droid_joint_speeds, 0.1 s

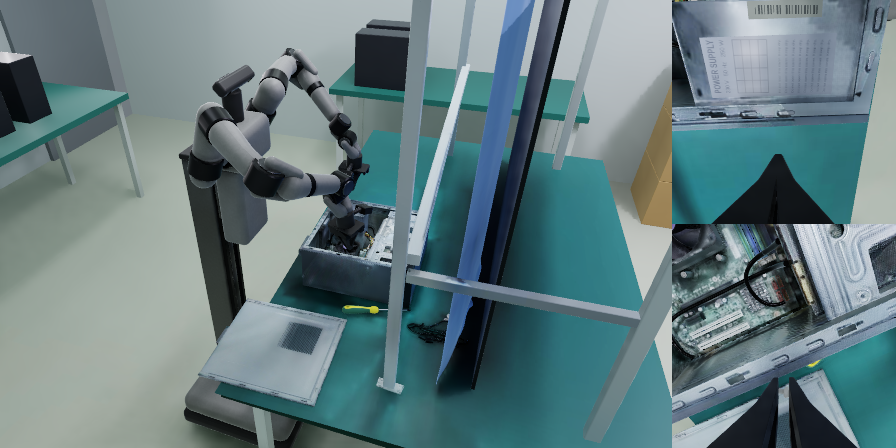R joints -74 27 -87 -102 76 60 8, 363 -9 203, 11 10 -99, 93 -37 7, 6. L joints -60 97 -83 -131 -5 23 -53, 259 324 216, -2 0 -100, -100 -1 2, 0. Camera 774 -1207 1153, -29 77 -56, 93 36 0

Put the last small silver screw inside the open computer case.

[-0.02, -0.22, -0.03, -0.02, 0.08, 0.19, 0.08, 0.98, 0.00, 0.00, 0.00, 0.00, 0.00, 0.00, 0.00, 1.00]
